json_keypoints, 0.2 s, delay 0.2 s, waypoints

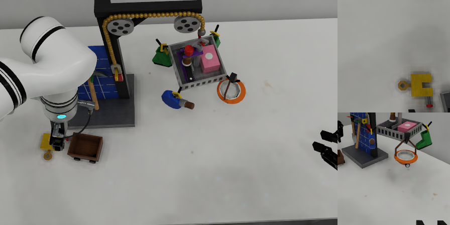R 307 -241 143, 56 59 -58, 73 -68 0, 21. L 378 251 79, 3 21 -98, 99 -16 0, 43. Camera 102 53 794, 39 -2 -92, -6 -100 0
{"right": {"points": [239.9, -312.1, 212.5, 292.1, -226.9, 143.0, 321.8, -254.8, 143.1]}, "left": {"points": [374.4, 225.6, 195.6, 409.3, 246.4, 78.4, 346.6, 256.3, 78.6]}}

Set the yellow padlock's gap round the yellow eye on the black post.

{"right": {"points": [240.2, -311.3, 213.0, 292.4, -226.3, 143.2, 322.1, -254.3, 143.3]}, "left": {"points": [376.9, 236.7, 168.1, 412.2, 257.2, 50.7, 348.1, 267.3, 51.1]}}
